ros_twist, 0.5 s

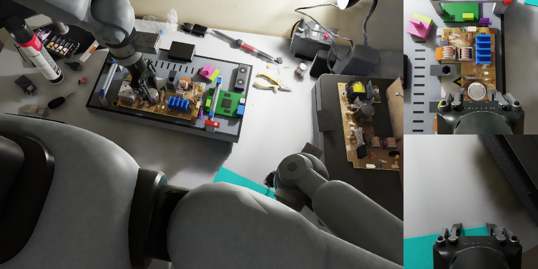R 194 -386 12, 16 -7 -98, -44 -90 0, 49. L 399 13 86, -1 -18 -98, -100 6 0, 46. Camera -36 -206 865, 39 7 -92, 17 -99 0

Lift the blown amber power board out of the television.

right_twist: {linear: {x: -0.025, y: 0.001, z: 0.000}, angular: {x: 0.00, y: 0.00, z: -0.19}}
right_gripper: {position: 0.049}
left_twist: {linear: {x: 0.000, y: 0.000, z: 0.000}, angular: {x: 0.00, y: 0.00, z: 0.00}}
left_gripper: {position: 0.047}
